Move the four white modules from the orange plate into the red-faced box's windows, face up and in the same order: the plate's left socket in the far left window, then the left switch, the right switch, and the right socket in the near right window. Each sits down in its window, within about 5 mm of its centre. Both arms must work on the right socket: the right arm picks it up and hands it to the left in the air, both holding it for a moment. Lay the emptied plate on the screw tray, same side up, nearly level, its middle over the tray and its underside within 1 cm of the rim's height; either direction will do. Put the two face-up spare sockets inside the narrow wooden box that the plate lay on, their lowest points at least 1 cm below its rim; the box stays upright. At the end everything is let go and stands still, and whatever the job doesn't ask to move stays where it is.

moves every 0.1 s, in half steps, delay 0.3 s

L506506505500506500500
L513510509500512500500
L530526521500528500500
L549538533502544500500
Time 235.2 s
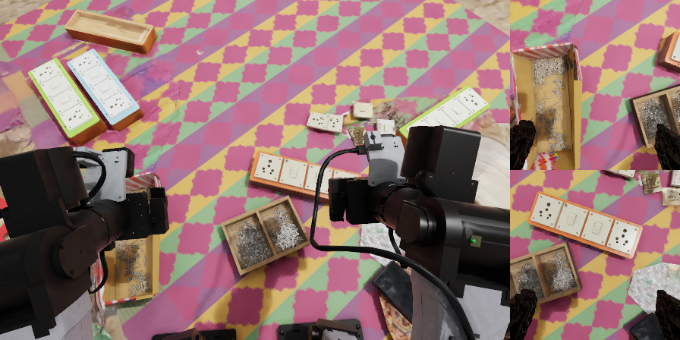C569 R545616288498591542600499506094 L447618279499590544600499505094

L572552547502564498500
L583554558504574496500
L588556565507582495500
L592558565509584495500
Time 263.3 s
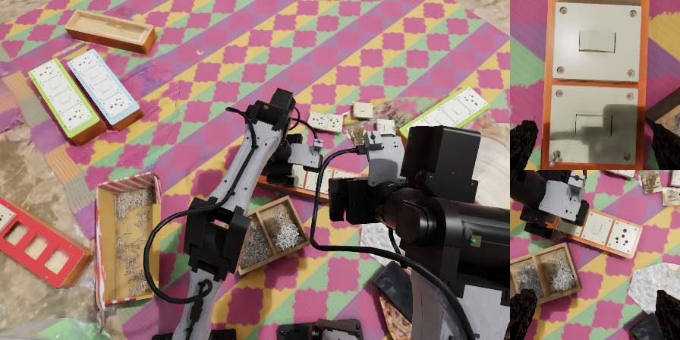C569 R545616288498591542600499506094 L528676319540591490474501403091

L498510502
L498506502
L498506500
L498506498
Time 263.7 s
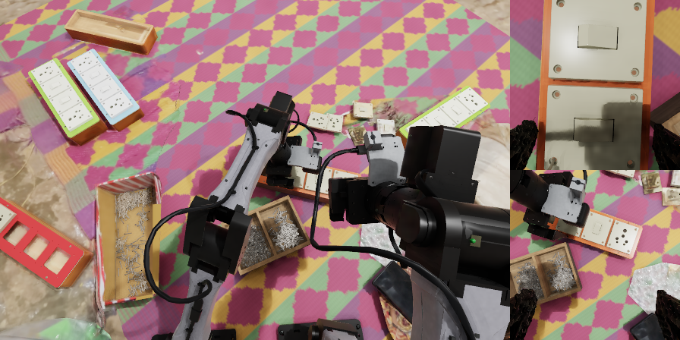C569 R545616288498591542600499506094 L528679319540591490474501403091

L498506498
L498506498
L498504500
hold
hold
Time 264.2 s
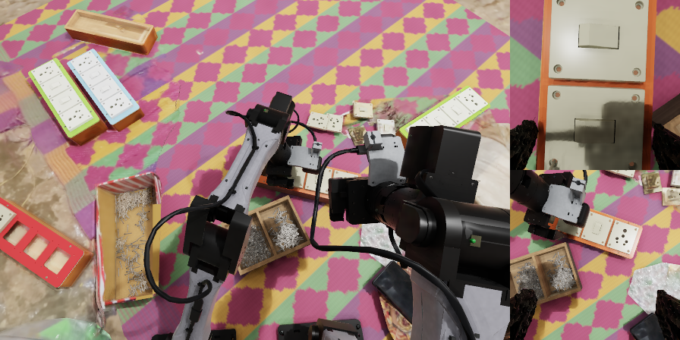C569 R545616288498591542600499506094 L528679319541591490474501403091

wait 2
L498504500500500502471
L498506500500500502471
L498506500500500502485
L500506500500500500490
L500506500500500500490
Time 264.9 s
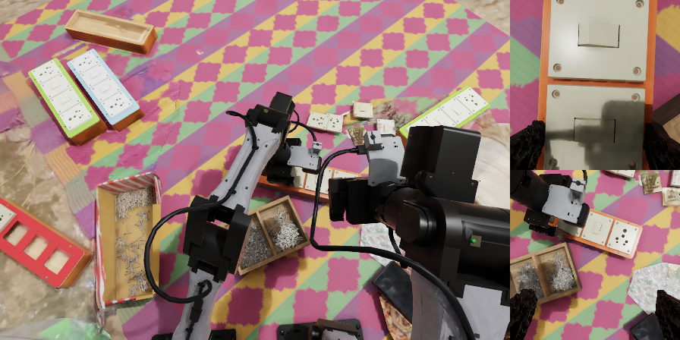C569 R545616288498591542600499506094 L527679319540591490474501403072

L498506500500500500490
L498506500
L500506500
L500506500
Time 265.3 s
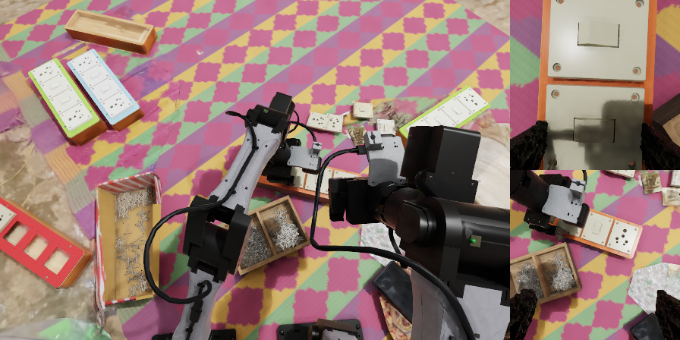C569 R545616288498591542600499506094 L527679319540591490474501403072

L500506500
L500506500
L500506500
L500504500
L500504500
L500504500
L500504500
L500504500
L500504500
L500504500
L500504500
L500504500
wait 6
L500500500
L500496500
L498486498
L498474498
L498442498
L496410498
L455396486498480500490
L413404468494458501490
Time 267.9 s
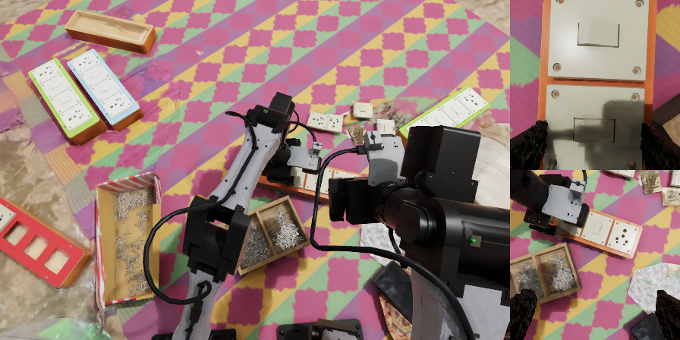C569 R545616288498591542600499506094 L527678319540591491474501403072

L366414451490438501490
L346392469504424500490
L347384485514420497490
L354392488516418498490
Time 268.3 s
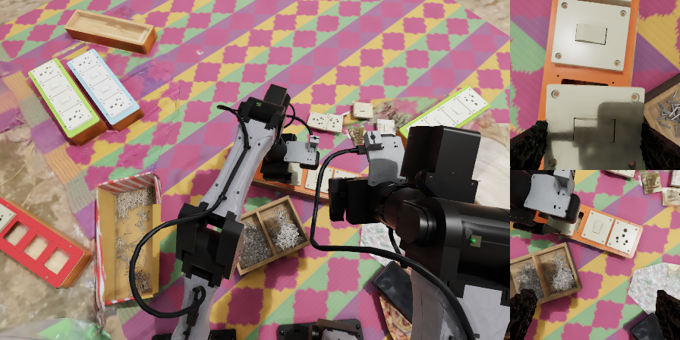C569 R545616288498591542600499506094 L521670316539592490484497401072

L355420482512420499490
L353438478510420499490
L348454475508420501490
L344460475510420501490
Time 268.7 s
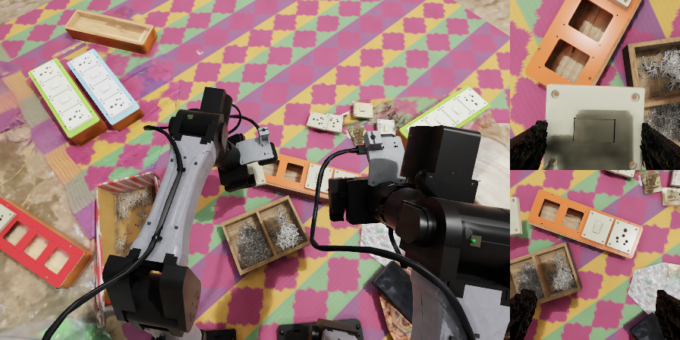C569 R545616288498591542600499506094 L493657311538592507524498403072

L344464475512420501490
L342466473512420503490
L344466473514422503490
L342466475514422505490
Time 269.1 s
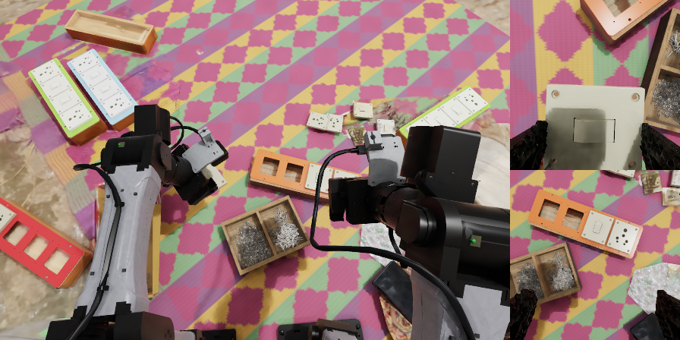C569 R545616288498591542600499506094 L464655304530593522566496425072

L342468473512422505490
L340468473511422507490
L340468471511422507490
L338468471511422509490
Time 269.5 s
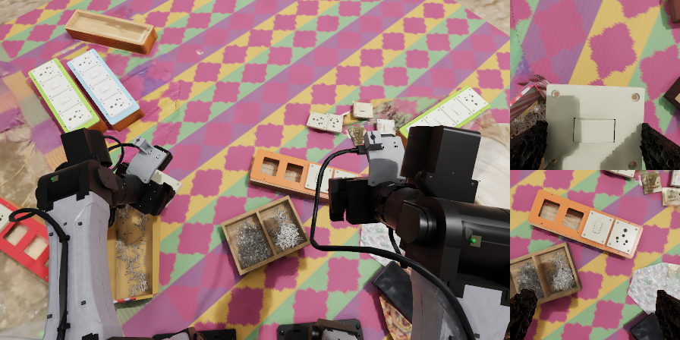C569 R545616288498591542600499506094 L440654298519593531589497454072

L334468472509422509490
L330468476509422509490
L323468481509420511490
L321470479509420511490
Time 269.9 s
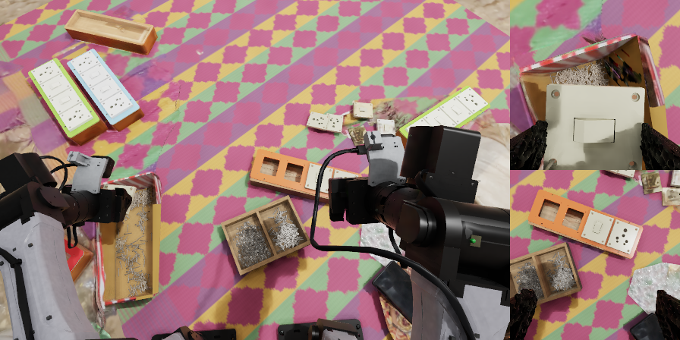C569 R545616288498591542600499506094 L415654290504593536600498493072

L319468477509418511490
L318466475507418513490
L318472471507416513490
L320476467505416513490
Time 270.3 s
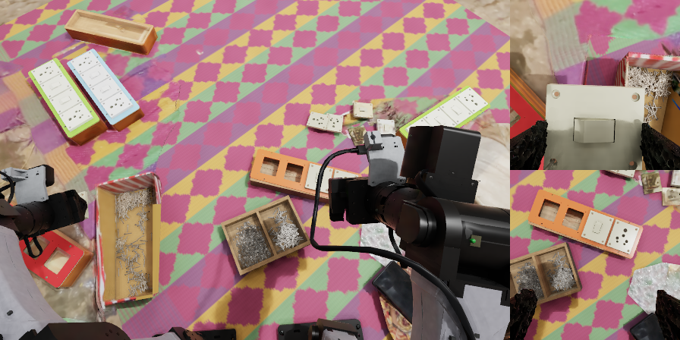C569 R545616288498591542600499506094 L387654283488594533593499537072

L339488465505420511490
L355496462503424508490
L399516466501442506490
L428530473501460506490
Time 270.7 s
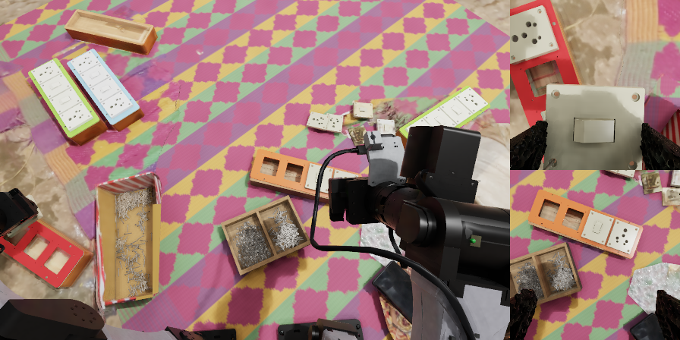C569 R545616288498591542600499506094 L360655278472592526571501570072

L460530482501476506490
L467526493503484510490
L472520495503490510490
L472512497503492512490
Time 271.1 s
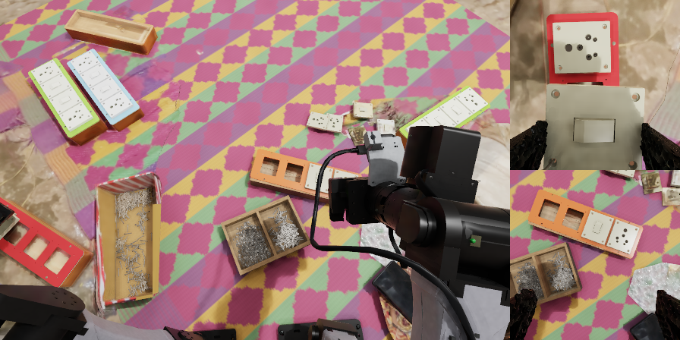C569 R545616288498591542600499506094 L350661274469593519555501584072

L470496499503492512490
L470486499503494512490
L472482499503494512490
L474484498503494512490
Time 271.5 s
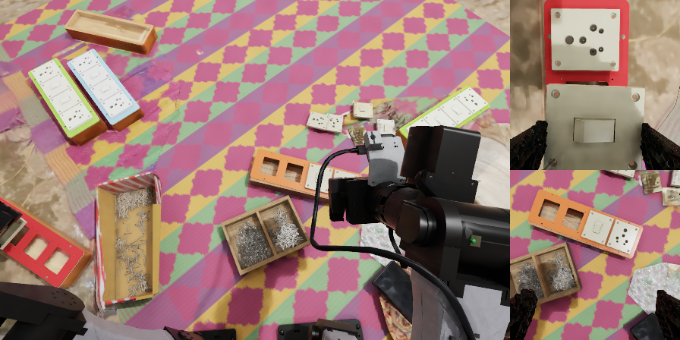C569 R545616288498591542600499506094 L350667273470594518553501585072

L474484498503494512490
L476484498503494510490
L480486496501494508490
L486488497501496506490
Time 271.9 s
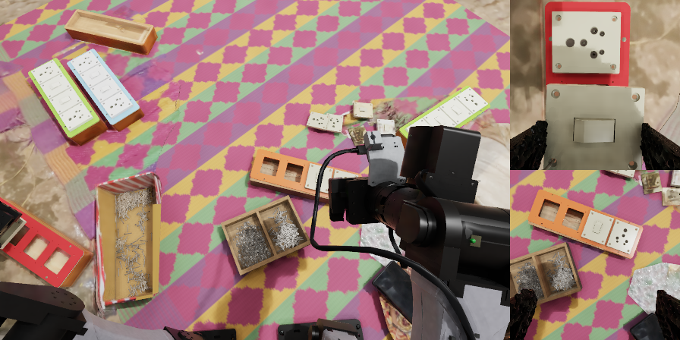C569 R545616288498591542600499506094 L349667274468593518552501585072

L490490497
L494492499
L496492502
L500494502
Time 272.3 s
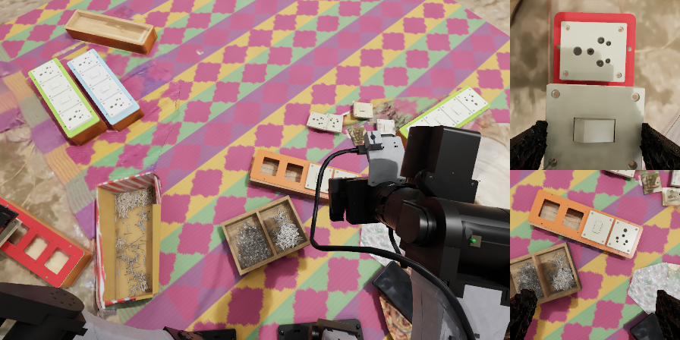C569 R545616288498591542600499506094 L347666273465592518550503586072

L500494502
L500494500
L500494500
L500494502
L500494502
L500494502
L500494500
L500496500
L500496500
L500496500
L500496500
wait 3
L502504500
L502510498
L500514498
L500520498
L502526496
L504530496
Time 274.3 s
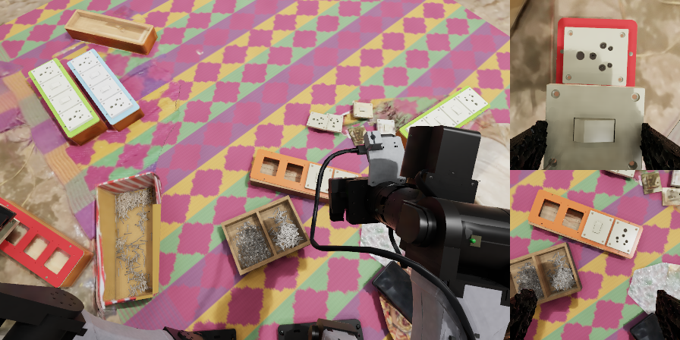C569 R545616288498591542600499506094 L346665273464591518550503587072

L506532497
L506530499
L506530499
L506526499
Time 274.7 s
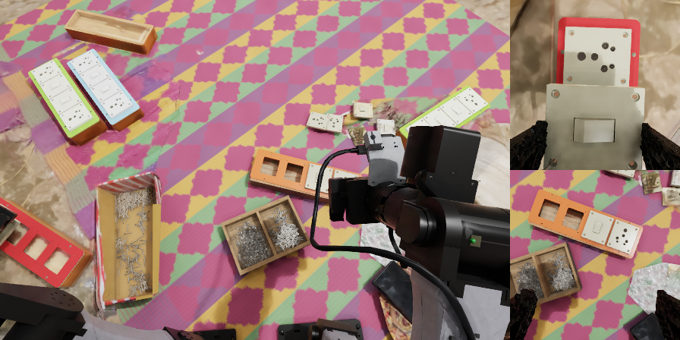C569 R545616288498591542600499506094 L346667273464591518550503587072

L504518498
L504514498
L506514499
L506516497
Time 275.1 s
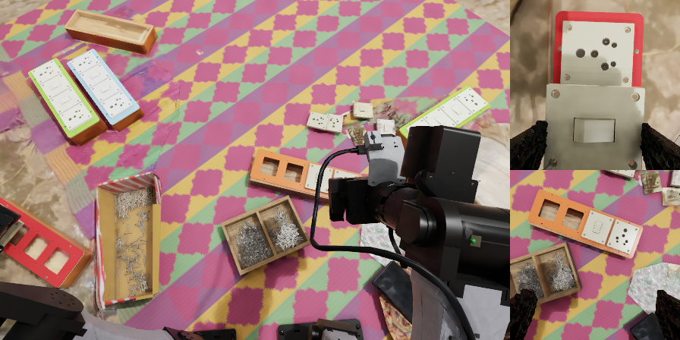C569 R545616288498591542600499506094 L346669273463591518550503587072

L506512497
L502510498
L500508500
L500508502
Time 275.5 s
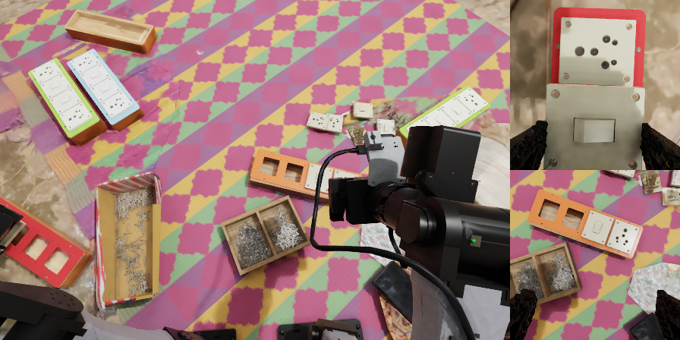C569 R545616288498591542600499506094 L346671273464592518550503587072

L500510502
L500510502
L500510502
L500512502
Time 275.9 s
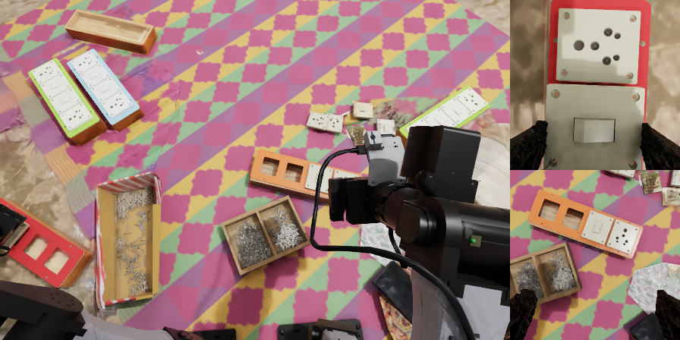C569 R545616288498591542600499506094 L346673272465592517550503587072

L500514502
L500514502
L500514502
L498514502
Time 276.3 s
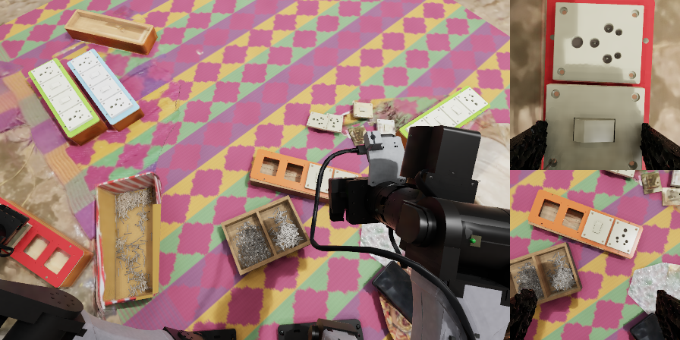C569 R545616288498591542600499506094 L347676272464592518550503587072

L498514502
L500512502
L500510502
L500508500
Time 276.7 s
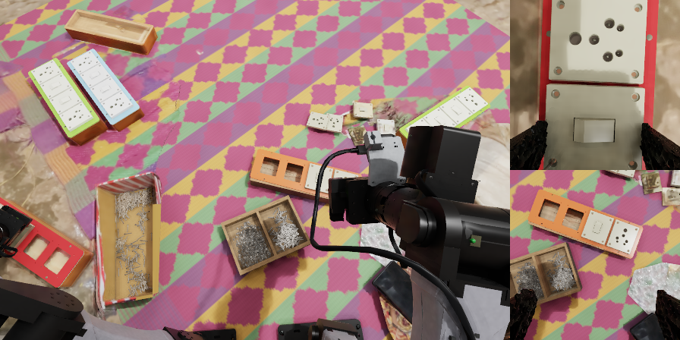C569 R545616288498591542600499506094 L347678272464591518550502587072

L502508500
L502508500
L502508500
L502508500
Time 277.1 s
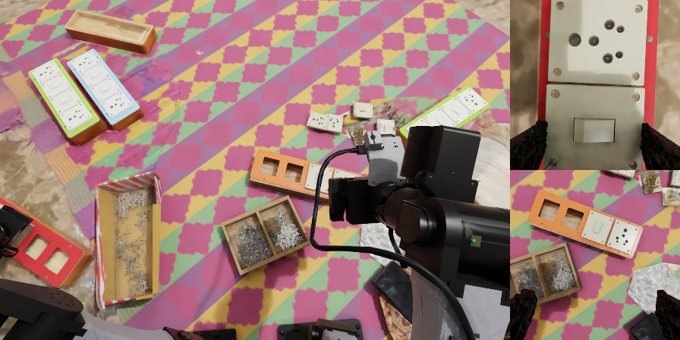C569 R545616288498591542600499506094 L346678273463591518550503587073

L502508500
L502508500
L502508500
L502506500
L502506500
L500506500
L500506500
L500506500
L500506500
L500506500
L500504500
L500504500
L500504500
hold
hold
L500502500500500500519
L500502500500500500519
L500502500500500500514
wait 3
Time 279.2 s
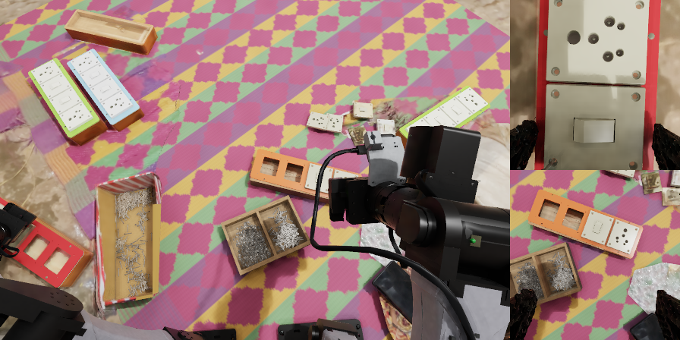C569 R545616288498591542600499506094 L346679273464591518550503587090

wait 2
L502486500
L502472500
L514434503500506500500
L524398504500510498500
L567372514502532500500
L610360523504554500500
L658374529504570498500
L687394542506582499500
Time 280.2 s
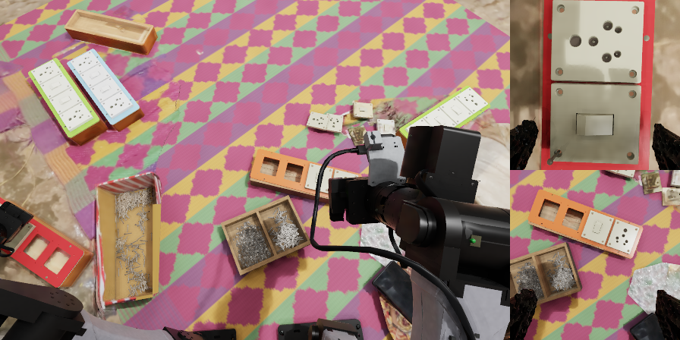C569 R545616288498591542600499506094 L347674273465592518552503586091

L700436547505586494500
L703466545505586492500
L699478541505584494500
L697476539507582495500
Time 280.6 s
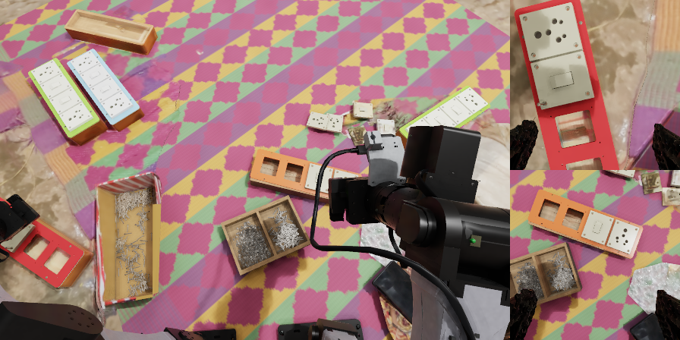C569 R545616288498591542600499506094 L368658277472591530578503562091

L695468539508582497500
L693466538510582497500
L696472533509582495500
L696476527507580495500
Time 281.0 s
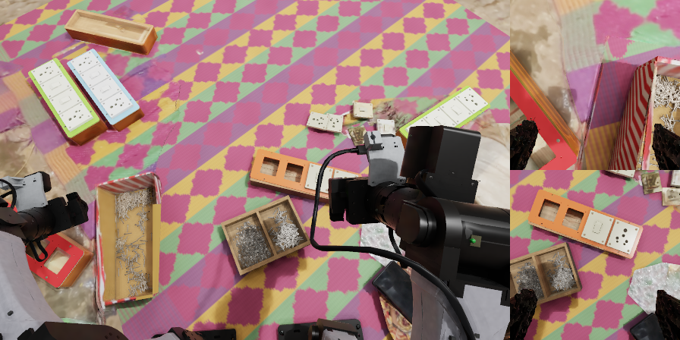C569 R545616288498591542600499506094 L395658285489592537596501526091

L697478523507580493500
L695478519505578492500
L693478516505578492500
L694478512505576492500
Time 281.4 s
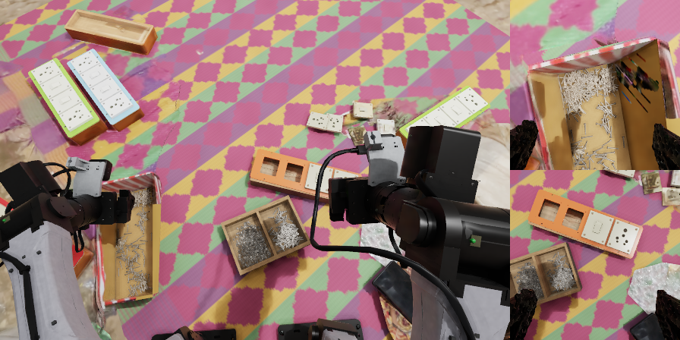C569 R545616288498591542600499506094 L423657293505591540599501485091

L692480508503576490500
L688480504503574490500
L684480505501574490500
L682480513501574490500
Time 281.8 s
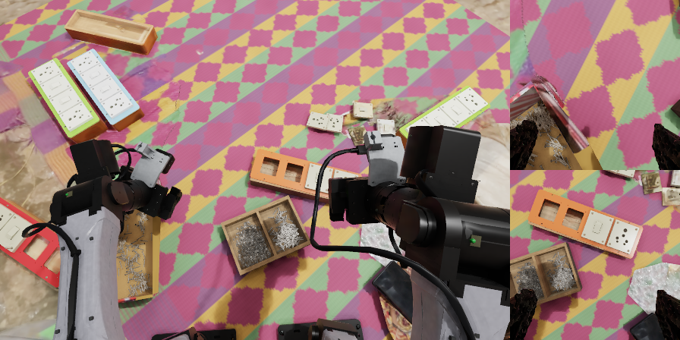C569 R545616288498591542600499506094 L448657300519591537587501451091

L679484519499574490500
L679484515499574492500
L678492511499576492500
L676498507497576492500
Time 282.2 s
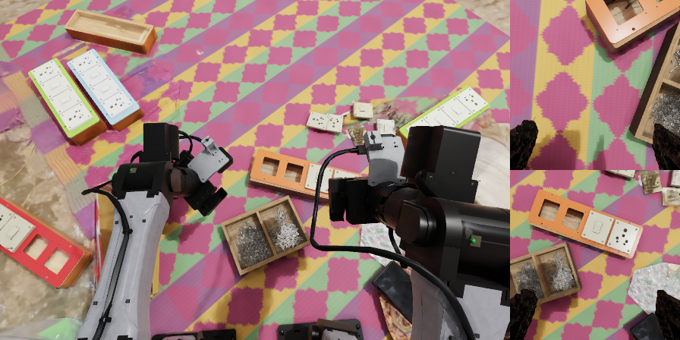C569 R545616288498591542600499506094 L477657305533590528562502422091

L673508502495576491500
L669516500495576491500
L657518493493572493500
L646518488493570493500
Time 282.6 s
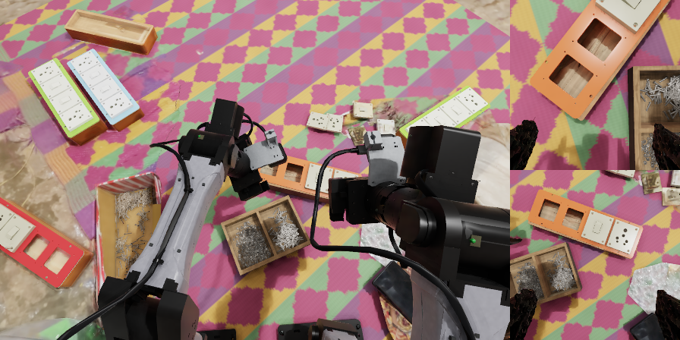C569 R545616288498591542600499506094 L505659312541590515527503404091

L619514479490558495500
L593514471488550495500
L562516462484532496500
L542516460484520498500
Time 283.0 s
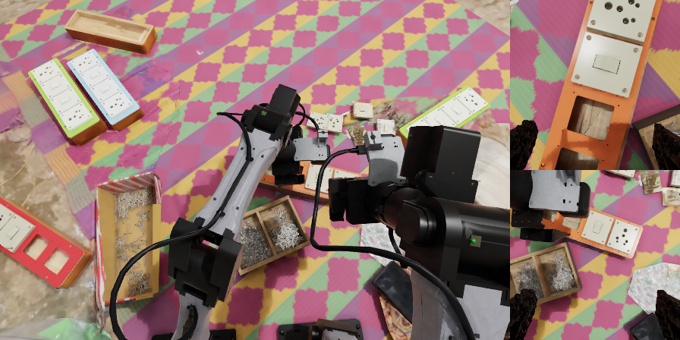C569 R545616288498591542600499506094 L534666320545589501488507401091

L528512456484512498500
L524504462486508497500
L521496466488506497500
L519496468488504497500
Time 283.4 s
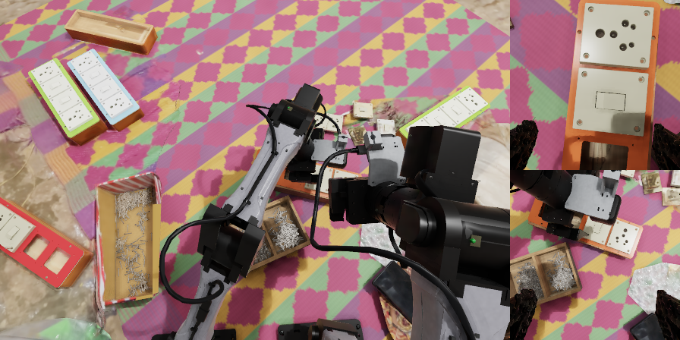C569 R545616288498591542600499506094 L541670319544589495477506403091

L519496470488504495500
L517496469488504495500
L517496469488504497500
L517496469488504497500
L515496471488504497500
L508496477490502497500
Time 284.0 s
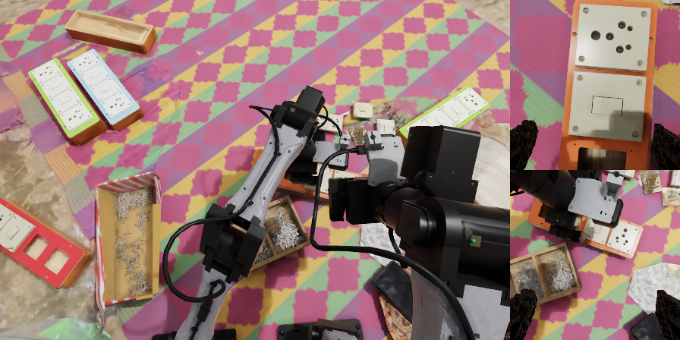C569 R545616288498591542600499506094 L542671319544589494476505403091

L501498488492500499500
L498498496
hold
L498498502
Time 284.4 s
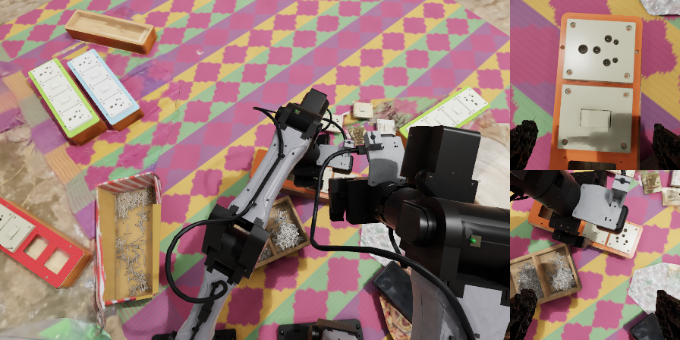C569 R545616288498591542600499506094 L545671315546588489474502404091

L498496504
L500496504
L500496504
L500498504
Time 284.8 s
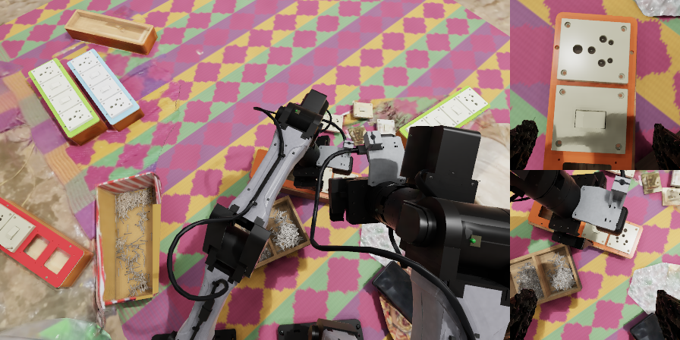C569 R545616288498591542600499506094 L544671314545588487474500404091

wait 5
L500506504
L499514506502502500500
L499528506
L499540506502504500500
L500542504
L500536504
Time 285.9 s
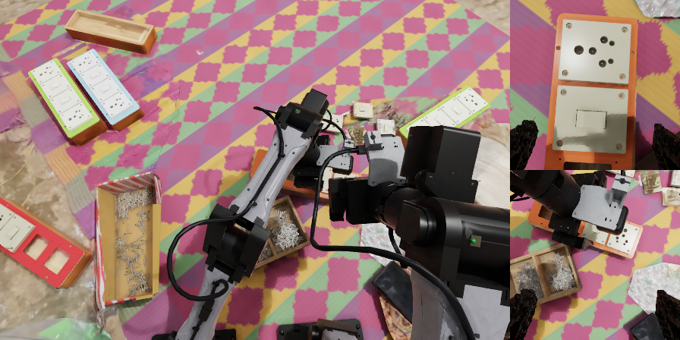C569 R545616288498591542600499506094 L544671315545588488474500403091

L502526504
L500524502
L498524500
L498524500
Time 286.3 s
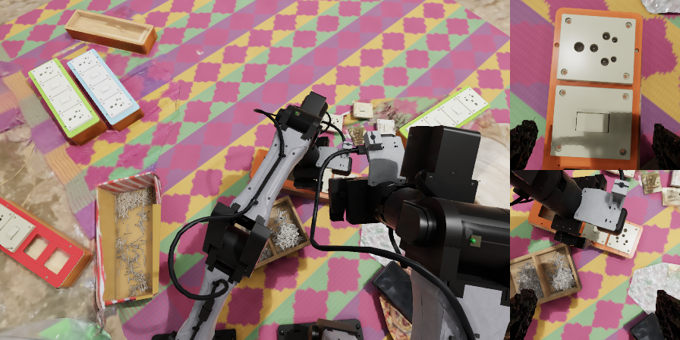C569 R545616288498591542600499506094 L545673315546588488474500403091

L498518500
L500510500
L500514500
L500518500
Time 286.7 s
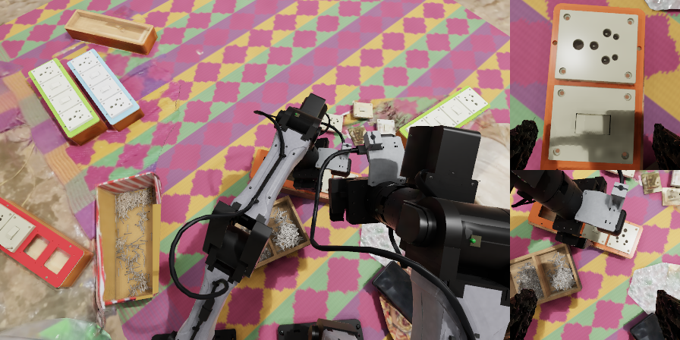C569 R545616288498591542600499506094 L545675315545588488473500404091

L498520502
L500516502
L500506504
hold
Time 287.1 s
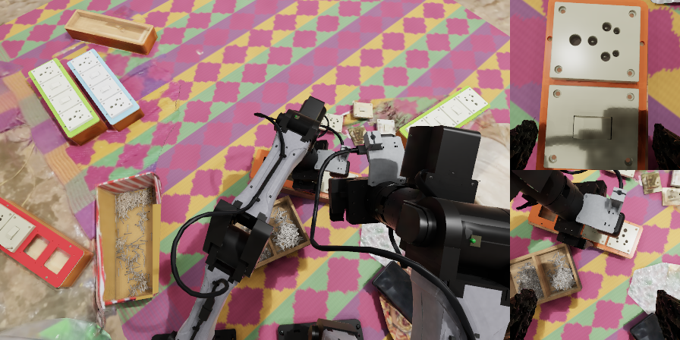C569 R545616288498591542600499506094 L545678315545588487472500404091

hold
hold
hold
L500500500500500500471
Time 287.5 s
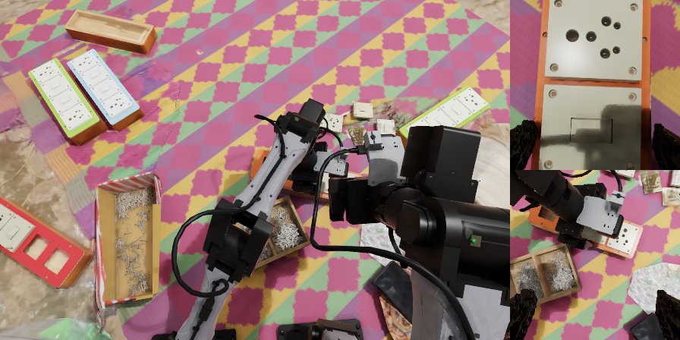C569 R545616288498591542600499506094 L545680315545588487472500404091

L500500500500500500471
L498500496498500502485
L496500496498500502490
L496500496498500502490
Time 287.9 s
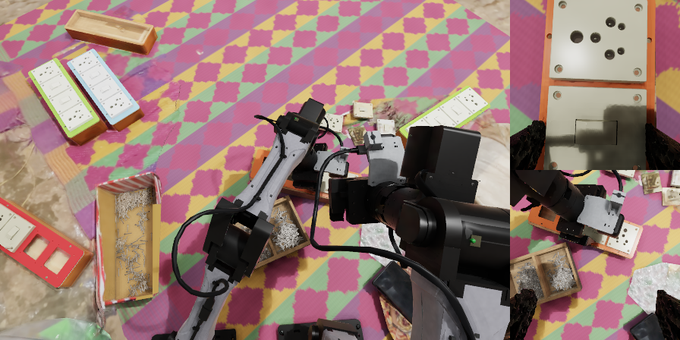C569 R545616288498591542600499506094 L545680316546588488472502404073

L496500496498500502490
L496500496
L498500496
L498500496
L498500496
L496500496
L496500498
L496500498
L498498496
L498498496
L498500496
L496500498
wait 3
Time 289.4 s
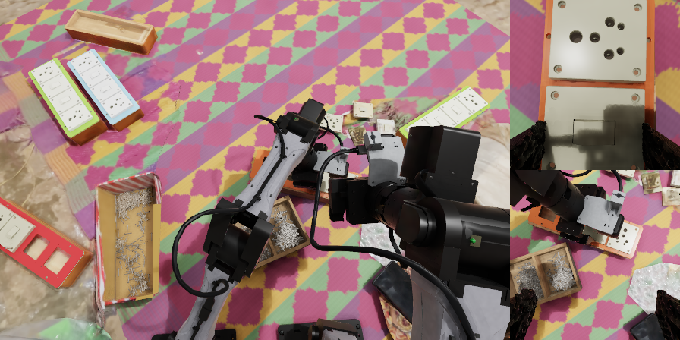C569 R545616288498591542600499506094 L545680315546588488472501404073

hold
L502496502
L500492502
L500482502
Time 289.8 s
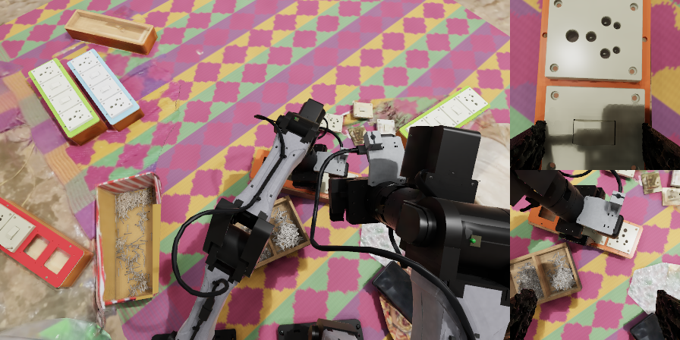C569 R545616288498591542600499506094 L545680315545588487471500404073

L502472504
L501440506
L503412508506498497490
L462400498506478497490
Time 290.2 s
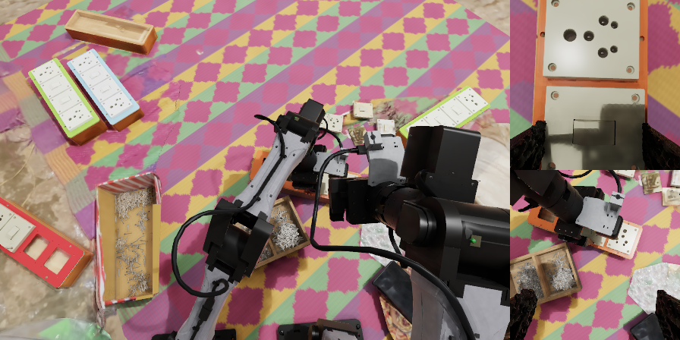C569 R545616288498591542600499506094 L544679314544589485471498404073

L417406486506456497490
L372412476504434496490
L361384503523422492490
L365374523535416489490
